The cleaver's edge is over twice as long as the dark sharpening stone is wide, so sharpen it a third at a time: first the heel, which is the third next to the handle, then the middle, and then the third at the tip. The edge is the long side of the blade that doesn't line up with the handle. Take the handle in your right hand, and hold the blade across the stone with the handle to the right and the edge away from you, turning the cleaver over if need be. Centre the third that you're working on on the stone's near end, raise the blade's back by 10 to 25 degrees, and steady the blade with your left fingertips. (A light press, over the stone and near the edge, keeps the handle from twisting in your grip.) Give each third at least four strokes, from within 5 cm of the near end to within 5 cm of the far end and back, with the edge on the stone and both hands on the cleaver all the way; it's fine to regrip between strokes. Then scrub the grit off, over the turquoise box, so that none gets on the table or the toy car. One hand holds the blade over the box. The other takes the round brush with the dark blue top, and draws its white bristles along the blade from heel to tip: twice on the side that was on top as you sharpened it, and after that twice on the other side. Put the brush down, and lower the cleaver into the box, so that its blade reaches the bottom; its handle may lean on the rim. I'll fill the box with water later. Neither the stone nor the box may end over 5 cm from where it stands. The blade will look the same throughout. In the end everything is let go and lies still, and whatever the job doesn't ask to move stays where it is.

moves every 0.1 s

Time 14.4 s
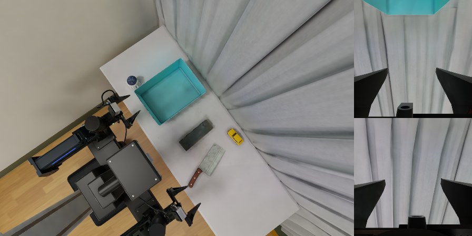C585 R519684183581502558442508581085 L449687284581509558442499581085

R504502502497499504500
R508504505494498507500
R514521507489494512491
R518538509487491515491
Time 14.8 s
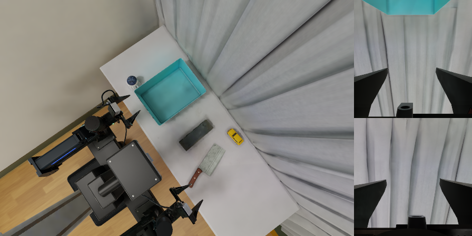C585 R523692184578520560438509578079 L449687284581509558442499581085

R515552507487489515489
R512552506489488512494
R509551502490489510491
R508550500491490509493
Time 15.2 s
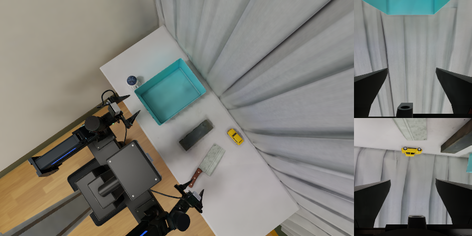C585 R526715185563546563427506568067 L449687284581509558442499581085

R507549499492490508490
R506548498492491507493
R506545497493491505491
R504545496494492505494
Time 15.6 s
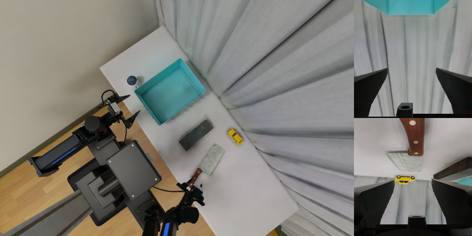C585 R527735183549560563420502560055 L449687284581509558442499581085

R499530498497494503500
R496516500499496501500
R497505501
R498502500
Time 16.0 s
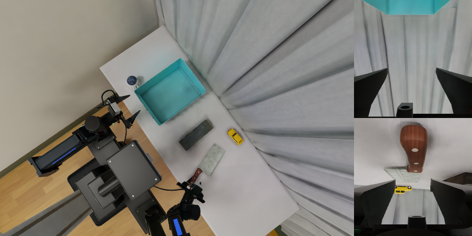C585 R527741183545563563417503556054 L449687284581509558442499581085

R498500500
R497501501
R497501501
R497501501
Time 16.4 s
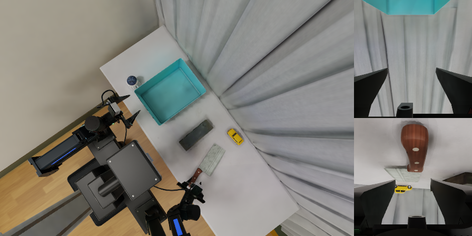C585 R527741183545562564417503556054 L449687284581509558442499581085

R497501500
R498501500
hold
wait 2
R504505504
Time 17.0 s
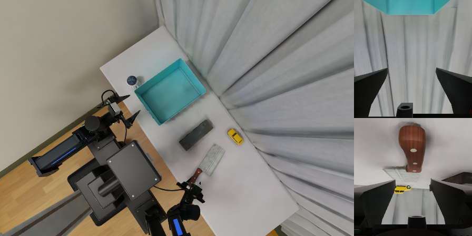C585 R526741183544563564417502556054 L449687284581509558442499581085

R508511508500499499500
R512518512
R514522513
R512520511
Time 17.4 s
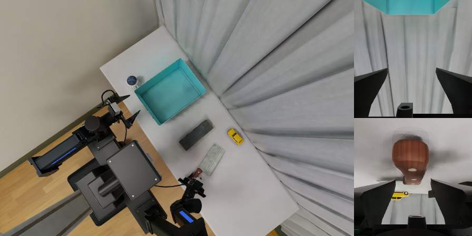C585 R529749188543563565416501554054 L449687284581509558442499581085

R510514507
R505509503500502500500
R501505500
R499504498
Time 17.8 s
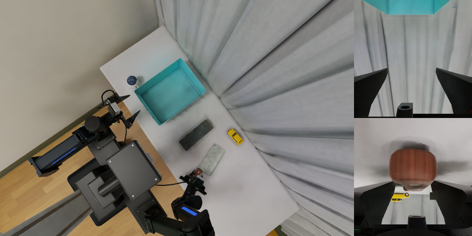C585 R531752189544561566416502554054 L449687284581509558442499581085

R499504497
R499504497498502502500
R498504497498502502500
R498504497498502502500
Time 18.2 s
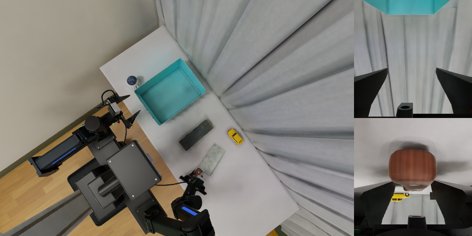C585 R531752189544561566416501555053 L449687284581509558442499581085

R499504497
R498504498
R499503498
R499503498
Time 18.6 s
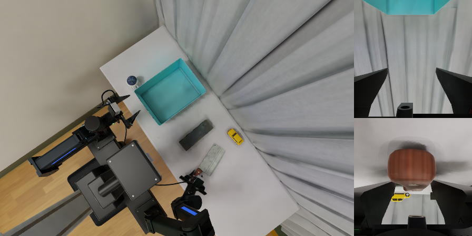C585 R531752189544561565417501555053 L449687284581509558442499581085

R499503498
R499503498
R499503498
R499503498
R499502498
R499503498
R499503498
R500502498
R499503498499500501460
R499503498499500500460
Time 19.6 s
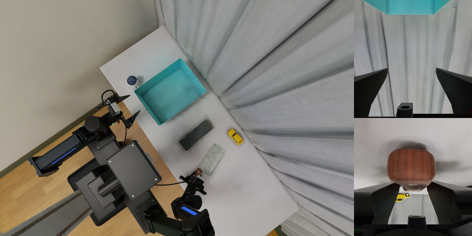C585 R531752190544561565417501555034 L449687284581509558442499581085

R499502498499501500461
R500501498499501501473
R500502498499501501473
R499502498499501501473
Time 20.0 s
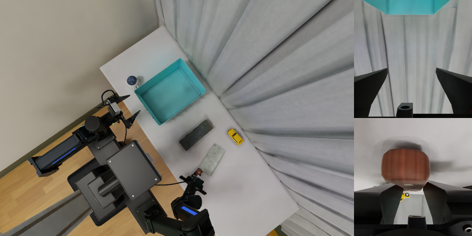C585 R531752190544562565417501555028 L449687284581509558442499581085

R498498497
R496495497498500502490
R499482498499500501490
R502469502
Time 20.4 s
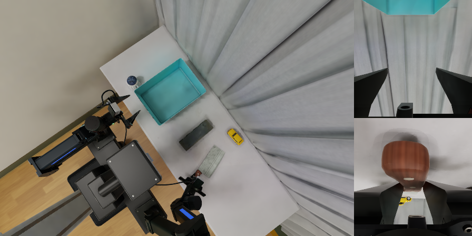C585 R529750187543567560418501557028 L449687284581509558442499581085

R506457508505498498490 L504496498502502501500
R509451514508496496490 L507491495504505503500
R508459521511493499490 L516488489508511508500
R506469527513491502490 L524486484512516511500
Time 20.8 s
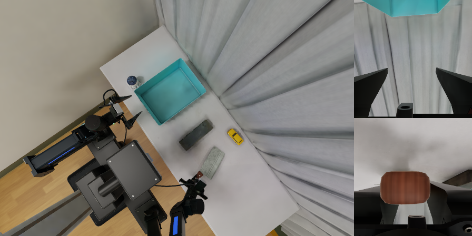C585 R529740188540568561418497557028 L453686282585512552449491585085

R502477530514490505490 L530488480515520513493
R501479530514490506490 L531488480517521513493
R500479530514490507490 L532491480518521512492
R500478529515490507490 L532493480518521511500
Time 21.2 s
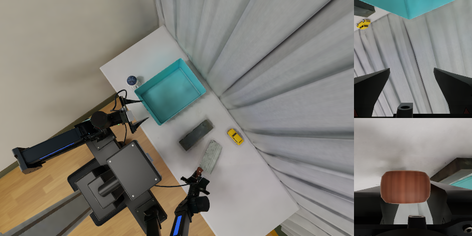C585 R528738195527568568416482551028 L464684275592521532475468591076

R499477529515490507490 L532498480518522511494
R500475530515490507490 L533501480518522512500
R500473530515489507490 L533505480517522512495
R500471530516489507490 L533506481517522512500
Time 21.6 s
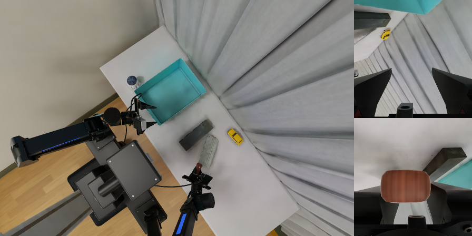C585 R527735201513565575417467544028 L476685268594532512506448585070

R500470530516489507490 L534506481517523511495
R500469530517490507490 L534507480517523510500
R497467532518488508490 L534510480517523510495
R498467531518489508490 L535511481517523510500
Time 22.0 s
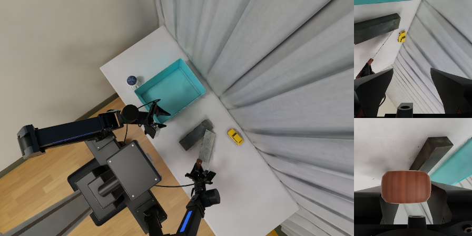C585 R527731208500561579420453537028 L490688262590544495536435567064

R498467530518489507490 L535512481517524510495
R497466529519489508490 L534514480516524510500
R496465529519488509490 L533516480516524510494
R495464530519488509490 L534516480516524509500
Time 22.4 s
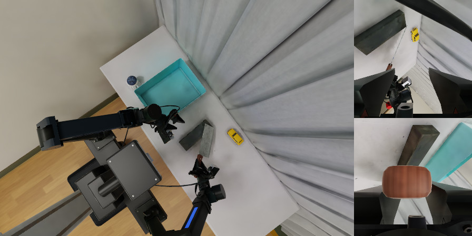C585 R527727215488554583424441527028 L504693257580557482559430539058

R493463529520488510490 L533518480516525509495
R494463528520489510490 L532519479516525509500
R497462527520490510490 L530520479515524509495
R498461526520490509490 L528520480515524509500
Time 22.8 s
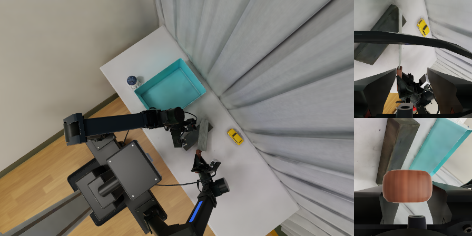C585 R525723222475544586433428517028 L518698251567569473572431505052

R499462521519491505490 L520515487512517506500
R499464515518493502490 L511510492508511504500
R500468511516494500490 L504506496504506502500
R501472509515495499490 L500505497501503502500
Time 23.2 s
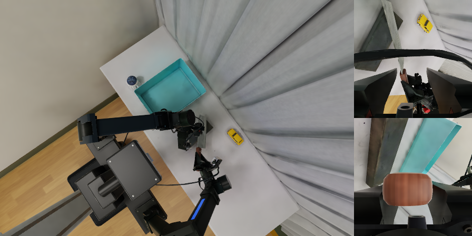C585 R524720224470539587436424513028 L523700249562573472574433489051

R500473509515495498490 L498506497500502503500
R500474508515496497490 L498506497
R500473509515496497490 L498506497
R501473508515495498490 L498506497
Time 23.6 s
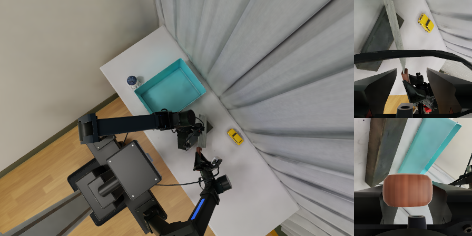C585 R525719225470538588435425510028 L522700249561574472575434488051

R499475507513495499490 L499504498
R497482504510496500490 L499502498
R497489502507498501490 L500500499
R498492501505499501490 L500500499
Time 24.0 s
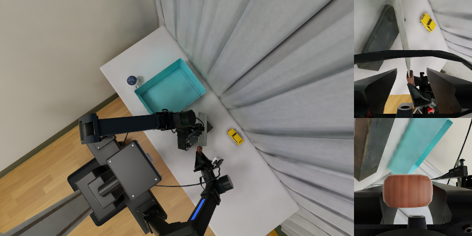C585 R525714227468530590434425502028 L522701248560575471575435488051

R499495501
R500498500
hold
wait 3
L503510497498498499500
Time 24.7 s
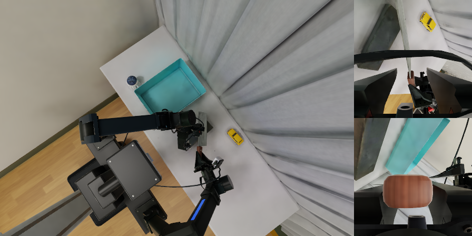C585 R524713227467528590435424500028 L522701248560574471575435488051

L506519494497497499500
L512525490495495498500
L517523489495494497500
L518517492496495497488
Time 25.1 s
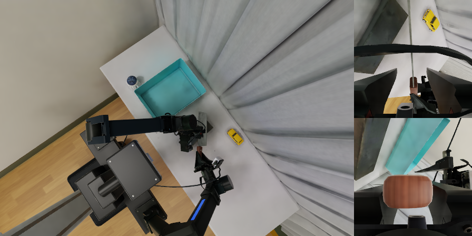C585 R524713227467528590435424500028 L526711244562572469575434495049

L516512496498496498488
L509505500500497499493
L504499502
L502497502501499499460
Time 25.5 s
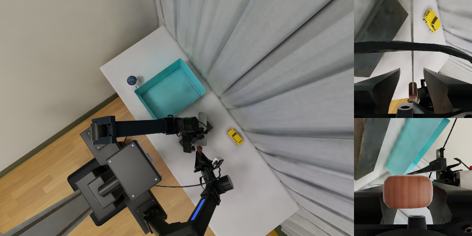C585 R524713227467528590435424500028 L528713243563572469574433497033

L502497502500499499460
L502497502501499499474
L502498502501499499494
L502498502
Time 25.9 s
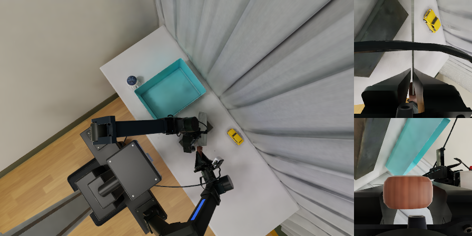C585 R525713227467528590435424500028 L528713243563572469575434497002

L502498502
L502498502
R499500500499500500525 L502498502
R499500500499500500525 L502498502
R500501500499500500521 L501498501
R502507499496501499500 L501497499
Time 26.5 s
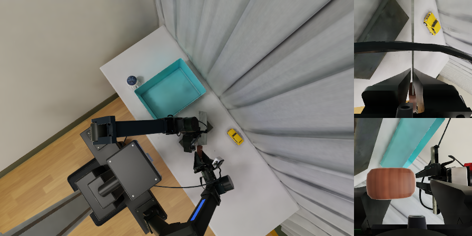C585 R524711227466524591436424496052 L528714244563572472575434497002

R502509498495502499500 L501497498
R502509499495502499500 L502496498
R501507499497501499500 L502496498
R500504499 L501497498
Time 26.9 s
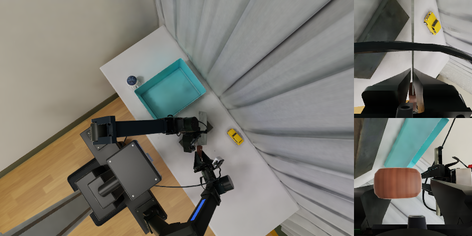C585 R525712227467527590435424499053 L528714244563572471575434497002

R500502500 L501497498
R500502500 L501497499
hold
hold
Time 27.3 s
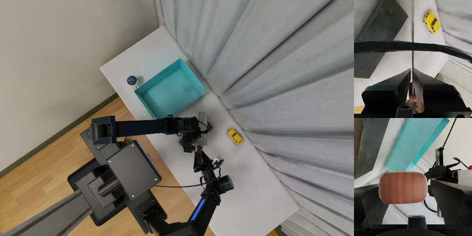C585 R525713227467528590434424499053 L528713243563572471574433497002

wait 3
R496504498497497502500
R492509497494494504500
R488512494491491504500
R486512492490489503500
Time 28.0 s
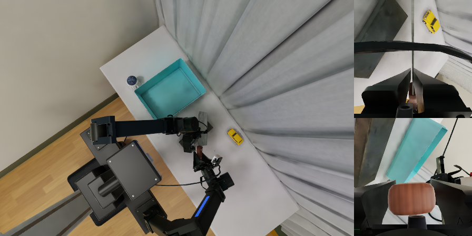C585 R522716226459534585437422500053 L528713243563572470574433497002

R490506493494492501500
R493501495498496499500
R498499498500498499460
R499500499499499500460
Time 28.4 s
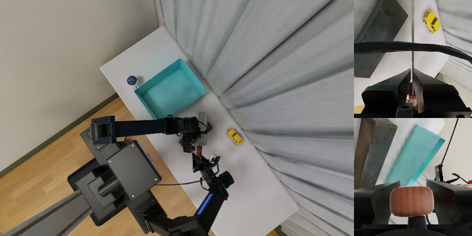C585 R520717225454536581437422499031 L528713243563572470574433497002

R499499500499500500462
R500501499499500500479
R501501499499500500479
R500501500499500500479
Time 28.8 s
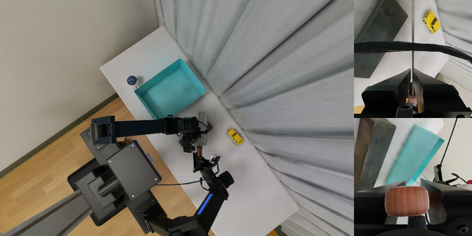C585 R520717224454536581437422499022 L528713243563572470574433497002

L501500500499499500533
L501500500499499500533
L500501501500500501524
R500494502504500501490 L497505501501500502506
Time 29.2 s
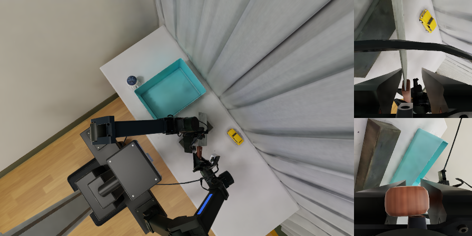C585 R520719224454540580436423502022 L530711243565570470573432498034

R500494503504500501490 L496506502
R500494503504500501490 L496506501
R500494502504500501490 L497506501
R500493503504500500490 L488499505501499503500
R501492503504500499490 L479492509501499504500
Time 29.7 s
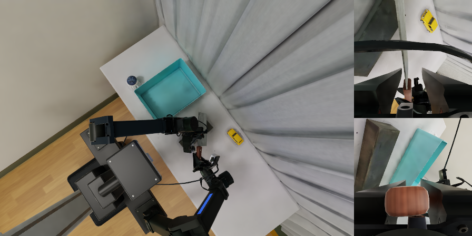C585 R520719224454539580437422502022 L527710244564571470574432498034

R501496502503499499490 L475486512498497506500
R500500501502498499490 L474486514495496507500
R499505501502495496490 L478500512489491514495
R497508500503492493490 L483511510483486519495
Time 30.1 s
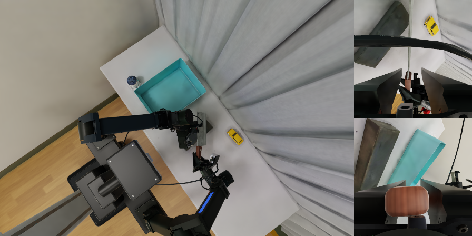C585 R520720224452538579436424497022 L520705249560574470579439509032

R497511499503490491490 L485518508480482522493
R498513497502489490490 L484518508479480523495
R498515495501489489490 L485515508479480523493
R497515494501488490490 L485514507478480523495
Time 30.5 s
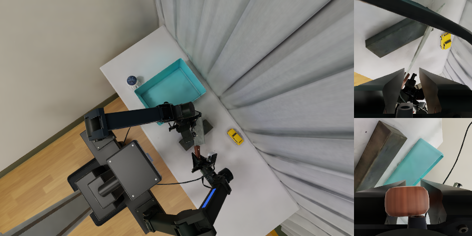C585 R519724223447540574429431486022 L516710253549579464585466541024

R497515493501488490490 L485514507478480523493
R497516492501488490490 L485513506478480523495
R497516491500488491490 L486511506479480523493
R497516490500487491490 L486510506479480523495
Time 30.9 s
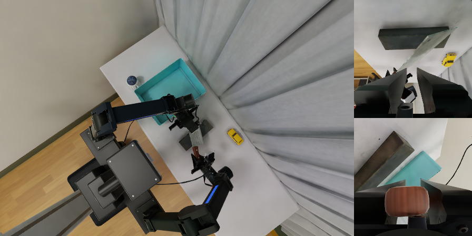C585 R519729222442544568424441473022 L513713257539580455575501566016

R496515489500487492490 L487509506479480523493
R495514488501487492490 L487509506478480523495
R495513489501487492490 L488509506478480523495
R495512489501487492490 L488508506479481523500
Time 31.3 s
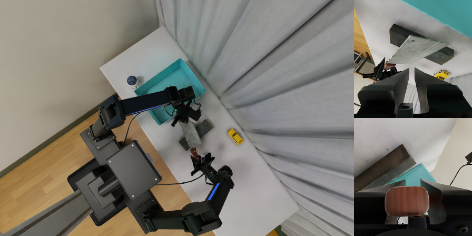C585 R519734219437549561423452459022 L510716261532576443552536578007

R493512492501487493490 L488507505479481524500
R490512495501487493490 L489506505479481524500
R489509497500488495490 L491504504482484519494
R491506498500491496490 L494502502486488514494
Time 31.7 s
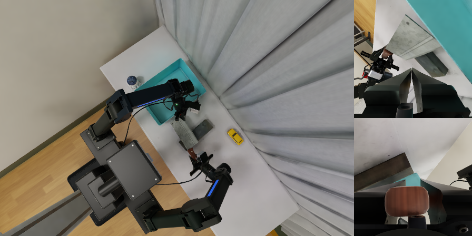C585 R517738219434552554425461446022 L508717265528569434523562575000

R494503496499495499490 L497500499492494507500
R495502496497498500490 L497501497496498504500
R496502495496499501490 L497501497498499503500
R496502495496499502490 L497501497498500502500
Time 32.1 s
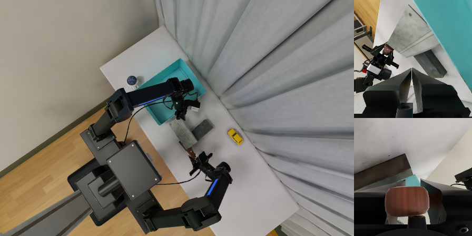C585 R516738219434553553426464444022 L508717265528568432518566573000

R496500495496499502490 L497502497
R496500495496499502490 L497501497
R497500496497500502490 L497502498
R498500498 L498502498
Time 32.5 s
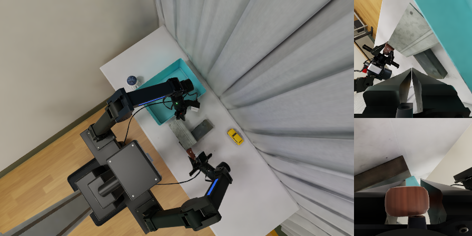C585 R516738218433553552427462444022 L508717264528567431518567572000

hold
hold
hold
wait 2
R500500493500500499490 L503496490501500499500
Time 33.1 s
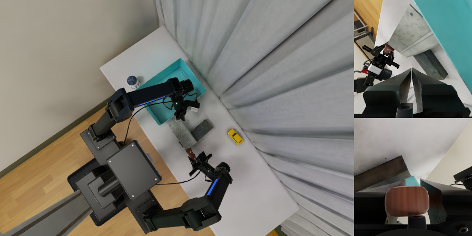C585 R515738218433553551427460445022 L507718264527567431518567572000

R500500487501501498490 L505491480502501499500
R497499481502501497490 L509493464502502499500
R493498479502501496490 L510499454502502500500
R486501481502501497490 L507515452500501501500
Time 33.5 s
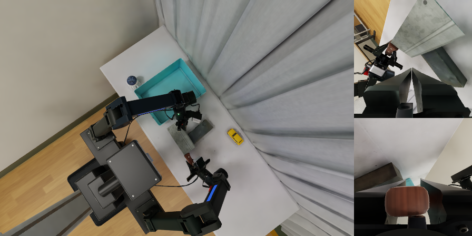C585 R512738210434553553425460447022 L509718248524568430520567572000

R483504485501500498490 L505525456499501501500
R483509493501499499490 L502534464498500501500
R484513499500499500490 L500538467498500500500
R489512504 L500530476498500500500
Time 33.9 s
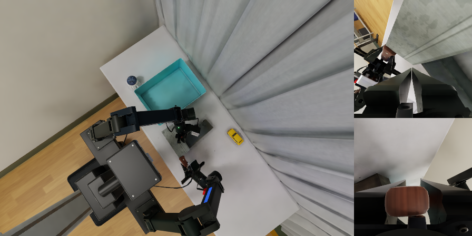C585 R505741207433553552426459446022 L507731233520566428520569569000

R493509507500501501490 L503519484
R498504506 L505506494
R500501505 L505501499
R501499504 L504499501
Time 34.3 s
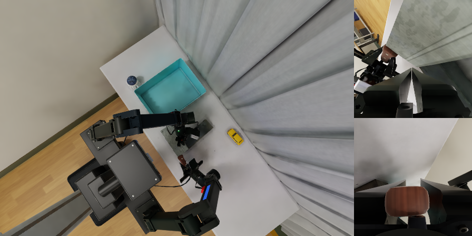C585 R504743208433554551426458447022 L508734230520566427520570569000

R501498504 L503499501
R501498504 L503499501
R501498504 L503499501
R501499503 L502500501
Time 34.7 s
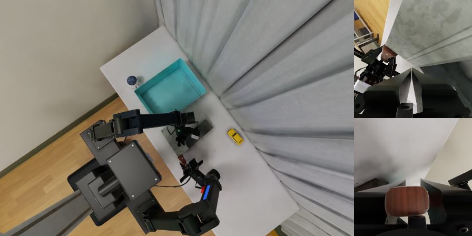C585 R504743208433553552426458447022 L508734230521565427520570569000

hold
hold
hold
hold
R501505501 L499512501
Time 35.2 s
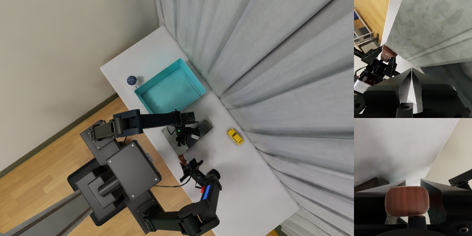C585 R504743209433553553426459447022 L509734231521565427521570569000

R502510502501500499490 L498524501501501500500
R502509502 L497525502
R503505501 L498518502
R502504500500500499504 L498515503
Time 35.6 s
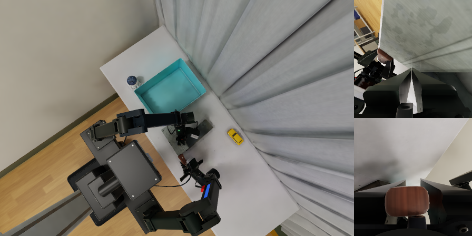C585 R504745209433552554426460447022 L509739230522563426522571567000

R502503500 L495517504
R503501502499500500500 L499515508504500503500
R504499504498499502500 L503513512504499504500
R512499509498499502500 L508513517505498504500
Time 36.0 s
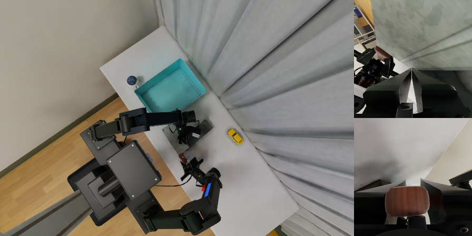C585 R505745211432551553427458446022 L512740232523561425522572566000

R518499513 L511512520505498503500
R521499515499499500500 L513511521505498502500
R521498516 L513511520505498502500
R521497516 L512511519504498502500
